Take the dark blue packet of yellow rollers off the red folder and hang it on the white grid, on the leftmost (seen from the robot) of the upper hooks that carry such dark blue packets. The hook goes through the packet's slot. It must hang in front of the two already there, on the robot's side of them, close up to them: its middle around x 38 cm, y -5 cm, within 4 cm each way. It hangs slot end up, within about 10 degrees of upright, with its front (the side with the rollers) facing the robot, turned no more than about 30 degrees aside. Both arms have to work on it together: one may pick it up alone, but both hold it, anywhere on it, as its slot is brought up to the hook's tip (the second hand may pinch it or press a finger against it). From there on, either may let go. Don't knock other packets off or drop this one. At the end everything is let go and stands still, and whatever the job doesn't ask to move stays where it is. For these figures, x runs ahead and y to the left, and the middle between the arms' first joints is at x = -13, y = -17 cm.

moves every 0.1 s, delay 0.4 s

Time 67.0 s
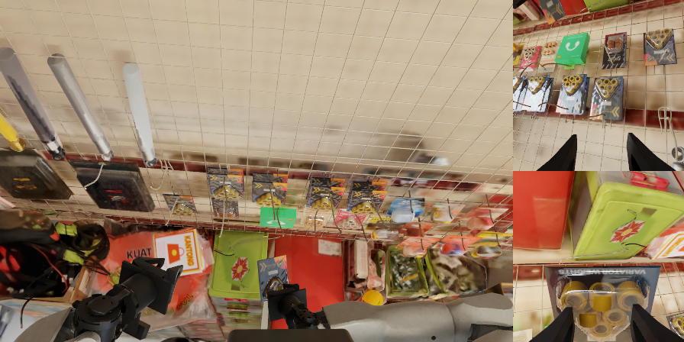C561 R512787322467571563406484470042e638754290 L461704312538569562411508545040e352713235

R484471500513488503490 L509502505504512498500
R484467501514488503490 L512506506504515498500e499488484
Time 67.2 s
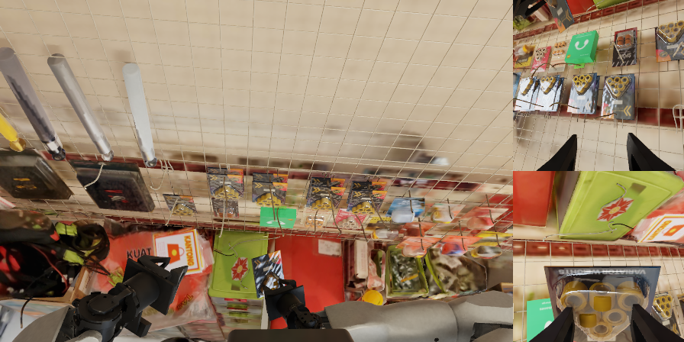C561 R509780323461563567409486460042e638753291 L462704313543567561415507552040e352714235

R483462504516489504490 L514505507505518498500e499491487
R490477503510494502490e499498502 L511505506504516499500e499493490
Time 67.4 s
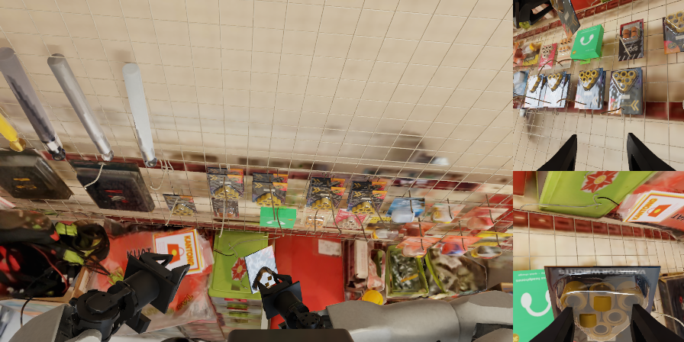C561 R505773323452555568414487450042e639752291 L463702313546564562417506555040e352714234

R490477503508496502490e496502503 L511506506504515499500e500497494
R486471503510496504490 L511506505504515499500
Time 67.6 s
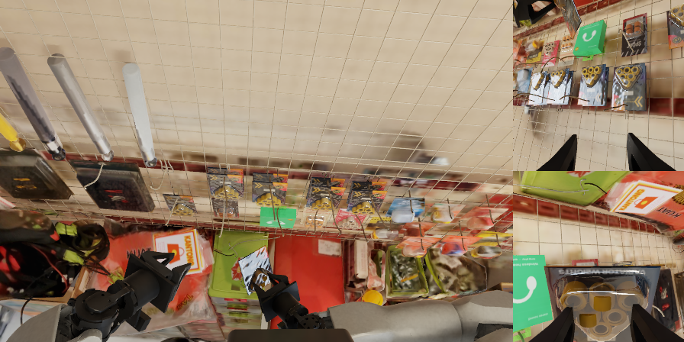C561 R501767323445547569419490442042e639750291 L464702314549563561419506558040e352713232

R485471502510496505490 L507505505503511500500
R485469503510498506490 L504501504502507499500
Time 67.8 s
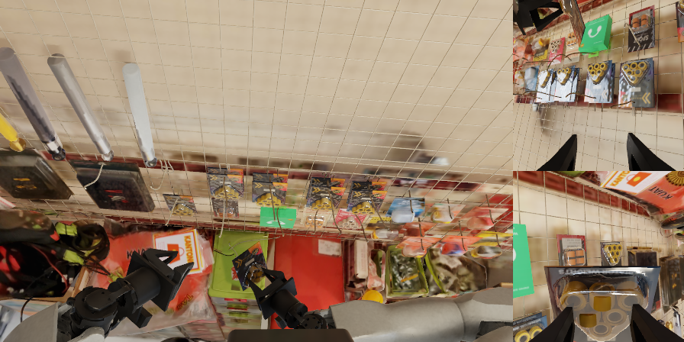C561 R499761324441540570422494437042e639749292 L466702315553561559423506563040e352712231

R486463507511502507490 L505499503503507499500
R486464506511503507490 L505499504503506499500
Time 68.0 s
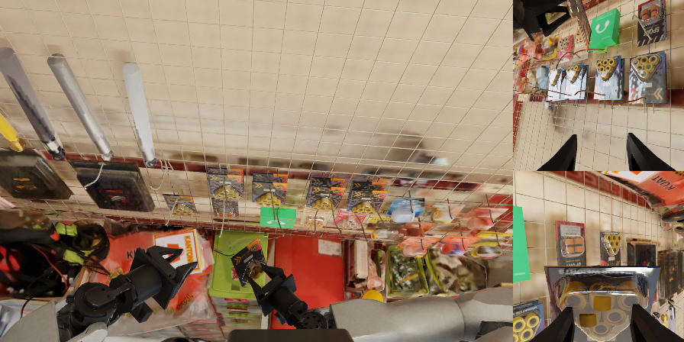C561 R498757325439535571423497436042e639750293 L469703315560558555431504572040e352712230

R485468504509503506490 L504499504502505499500e501506507
R488473505507503506490 L504498503502504499500e501506507
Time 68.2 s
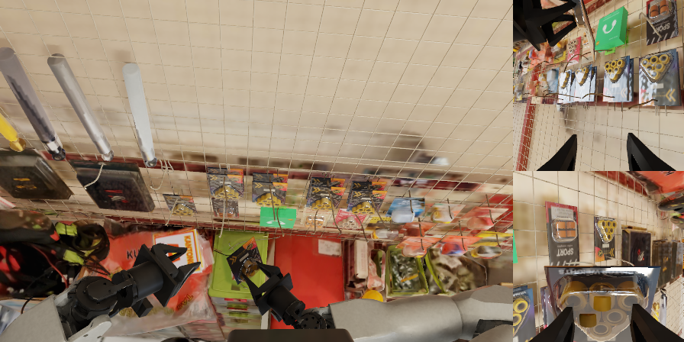C561 R495752325437528572425499434042e637750295 L469704316563558552435503576040e352713230

R491476505506504506490 L503496502503504499500
R492481504505503504490 L502493502504504499500
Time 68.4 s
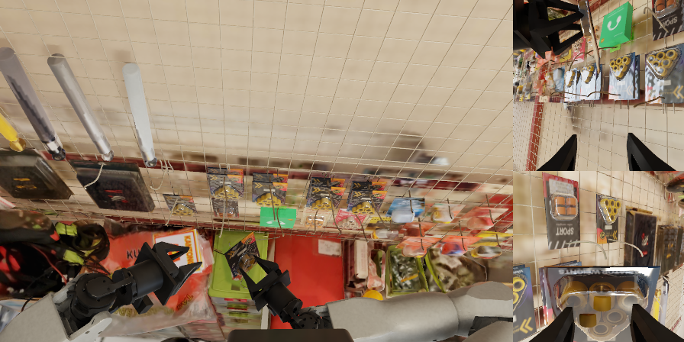C561 R493745327438520576422500437042e634751297 L470704316565556551438501579040e352713231

R493485503504502503490 L501496503
R494487503503501503490 L501499502
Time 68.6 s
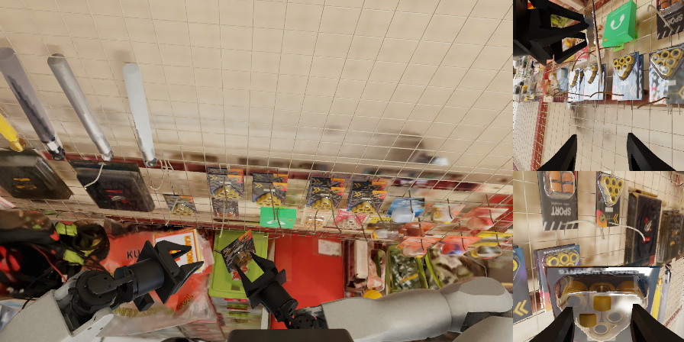C561 R491739328440514579421500439042e630752300 L471705317567556548440503580040e352714232

R496489503503502503490 L501500501500501500500
R496489503503502502490 L501500501
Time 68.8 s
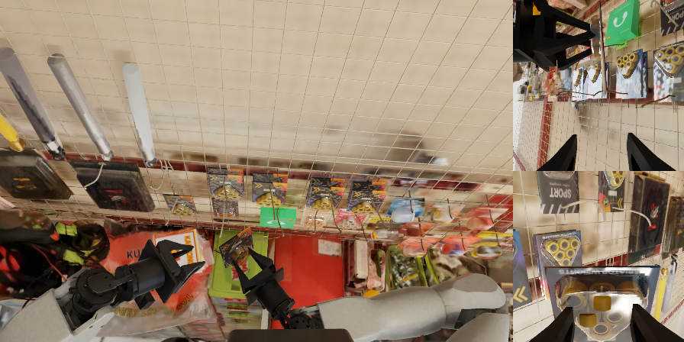C561 R490736329442510581419500441042e627752302 L472703317569554548443501582040e352714232

R495490502502501502490 L501499502501501500500
R495490502502501502490 L501500502501502500500
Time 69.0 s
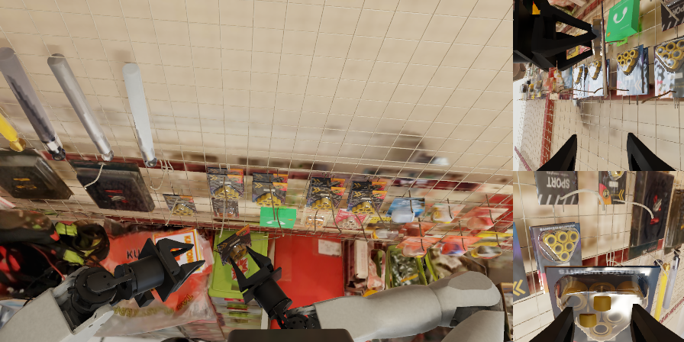C561 R489734329442507581419500442042e625753303 L472703317569554548443500582040e352714232

R496490502503502502490 L501500501
R497493502
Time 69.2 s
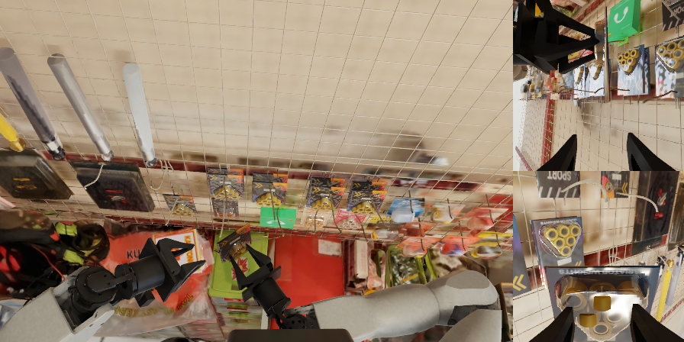C561 R489733330444505582417500444042e624753304 L472703317570554547444501583040e352714232

R497496501 Le501504502
R498497501 Le501505502
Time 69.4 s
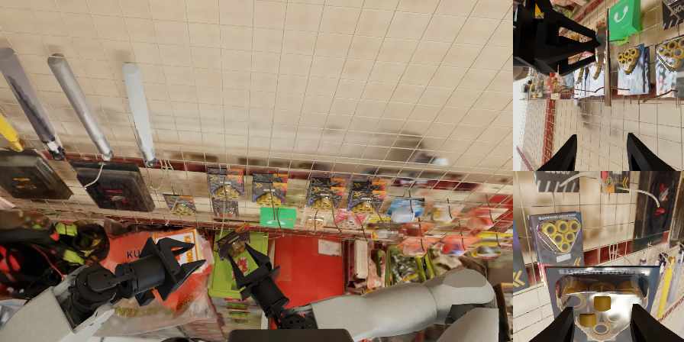C561 R489731330444504583417499444042e623754305 L472703317570554547445500583040e352714233

R498497501 L500496500
R498497500 L499496500
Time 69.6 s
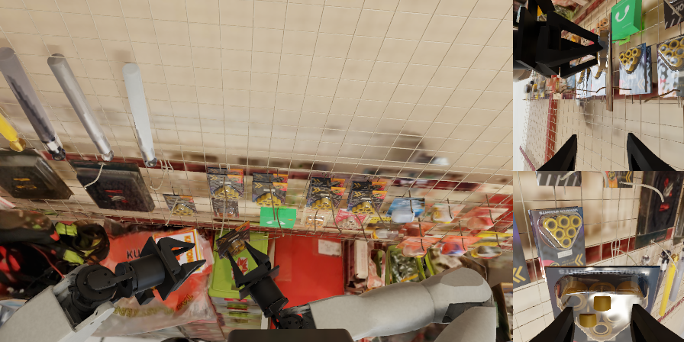C561 R488730330445502584416499445042e622754306 L472703317570554546445500584040e352714233

R498497500 L500502500
R499498500 L500504500
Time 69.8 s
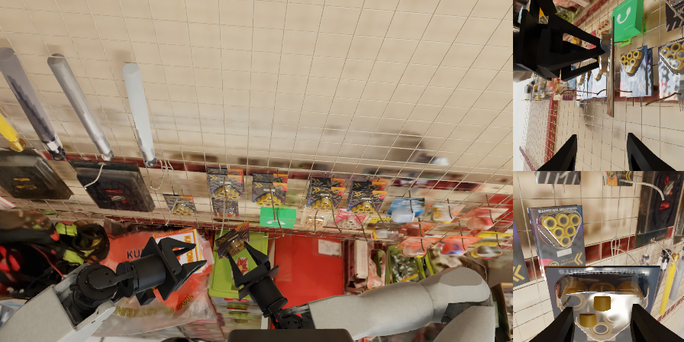C561 R488730330445502584416500445042e621754306 L473704317571554545446501584040e352714233

L500502500
hold
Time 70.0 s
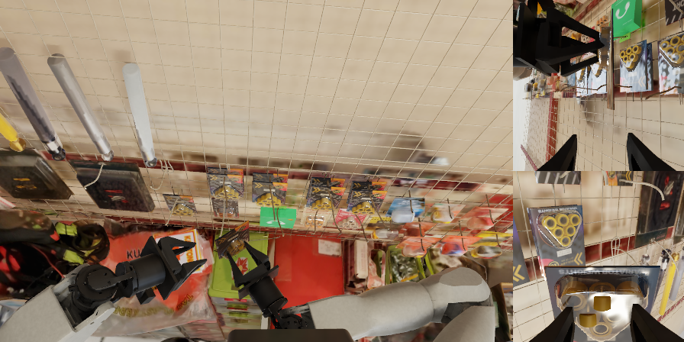C561 R488730330445502584416500445042e621754306 L473702318571553547445499584040e352714234

hold
hold
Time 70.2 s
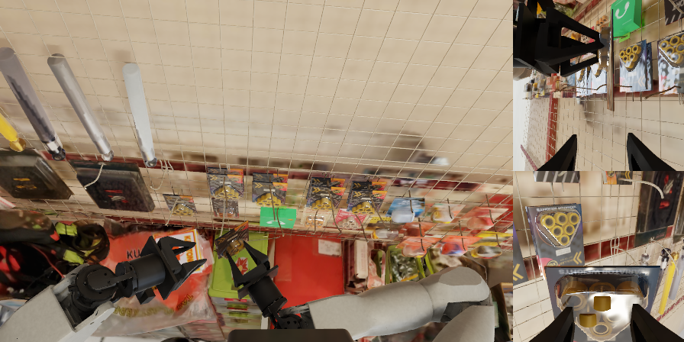C561 R488729330445501584416500445042e621754306 L473703318571553546445500584040e352714234

hold
hold
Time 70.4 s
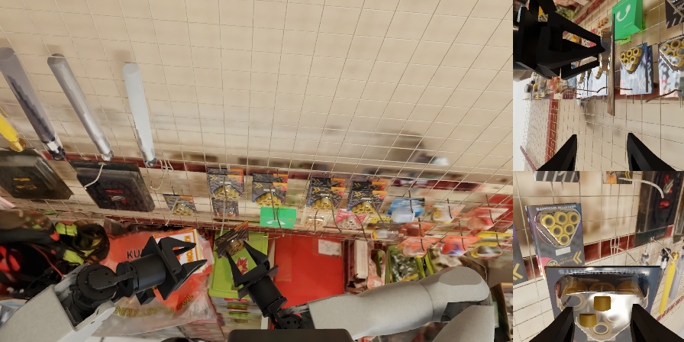C561 R488729330445501584416500445042e621754306 L473703318571554546445500584040e352714234

L505505510500500500486
L509509518500500499486
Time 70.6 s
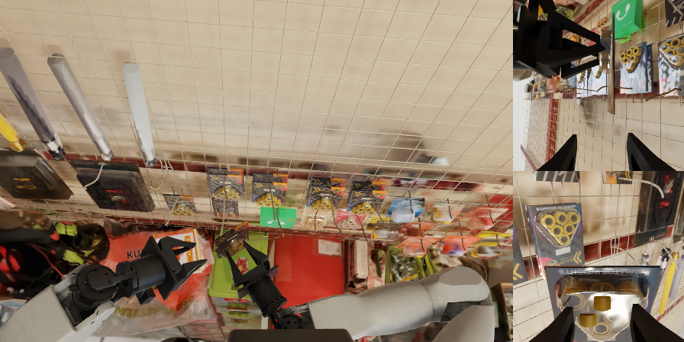C561 R488729330445501584416500445042e621754306 L473703318571553546446500584040e352714234

L509508514500500500493
L510509509
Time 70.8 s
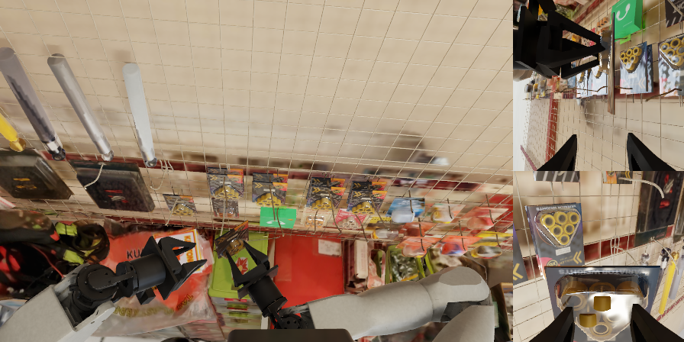C561 R488729330445501584416499445042e621754306 L473703318571553546446500584040e352714234

L511508508
L511509508
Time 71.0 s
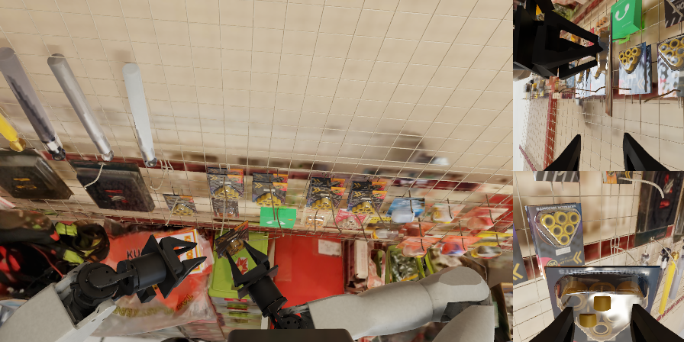C561 R488729330445501584416499445042e621754306 L474704321571553547445500583025e352712236

L509507506
L507506505
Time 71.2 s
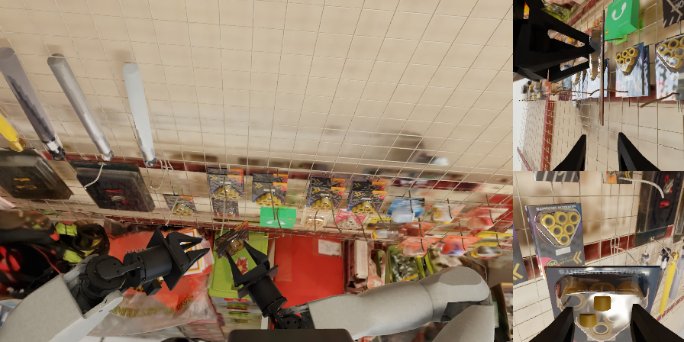C561 R488729330445501584416499445042e621754306 L475705323570553547445499583025e352709238

L506506504
L506506503
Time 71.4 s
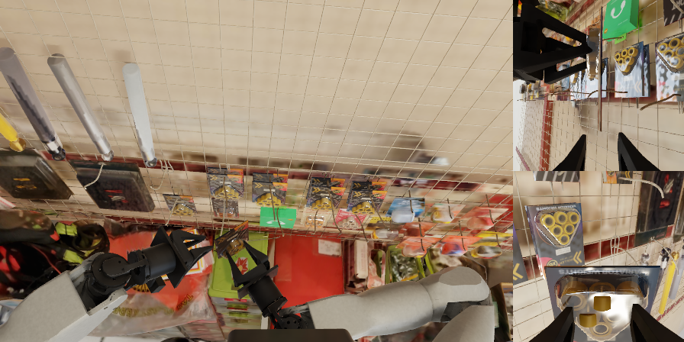C561 R488729330445501584416499445042e621754306 L477707325570553547445500583025e352707240

L507505503
L507505503
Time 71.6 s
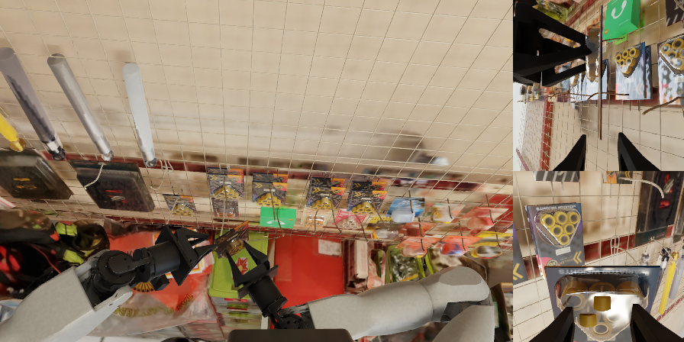C561 R488729330445501584416499445042e621754306 L478708326570553547445499583025e352705242

L505504503
L503503501
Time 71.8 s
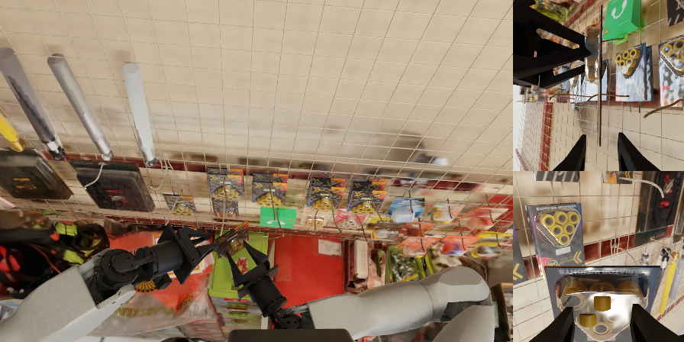C561 R488729330445501584416500445042e621754306 L479709326570553547445500583025e352704243

L502502500
L501501500
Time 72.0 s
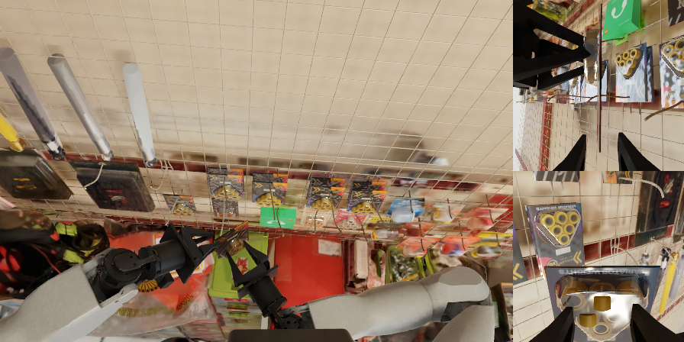C561 R488729330445501584416500445042e621754306 L480709327570553547445499583025e352703245

hold
hold
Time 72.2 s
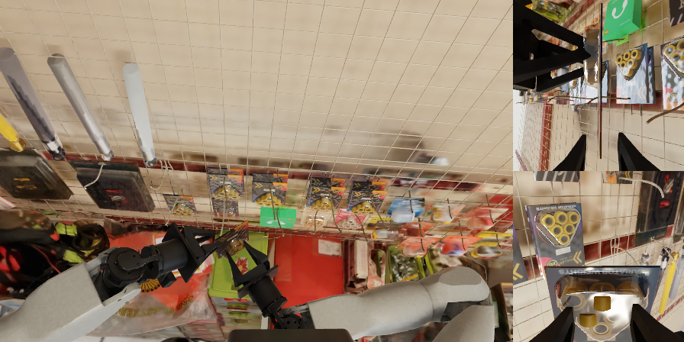C561 R488729330445501584416500445042e621754306 L481710328570554547445499584025e352702245

L501501500500501500474
L501501500500501500474
L500500500500500500487
hold
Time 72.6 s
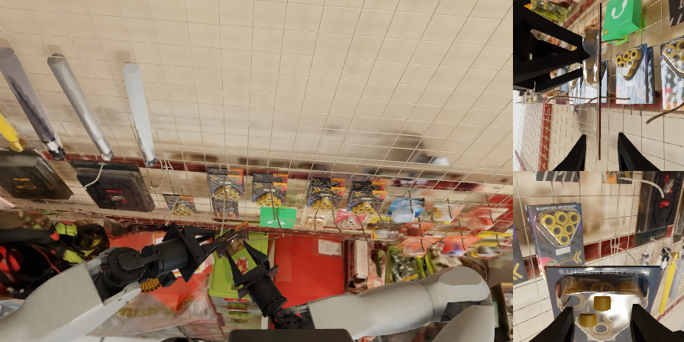C561 R488729330445501584416500445042e621754306 L481710328570553547445499583025e352702245

hold
hold
